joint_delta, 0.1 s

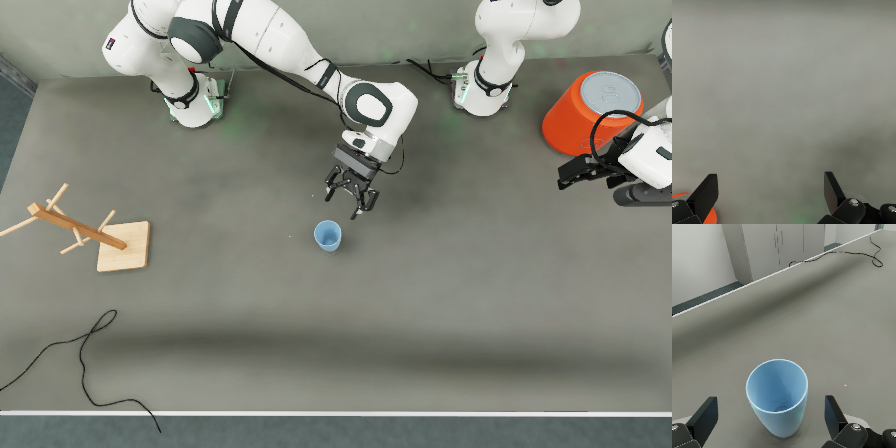R joints 61 49 5 -73 -58 96 129, 477 11 173, 66 -51 -55, -65 -76 -7, 89. L joints -6 0 2 -94 -1 91 -3, 542 489 440, -5 -2 -100, 0 -100 2, 89. Camera 820 42 1047, -33 -4 -94, 1 100 -5

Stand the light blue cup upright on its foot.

R501507505521517483488501
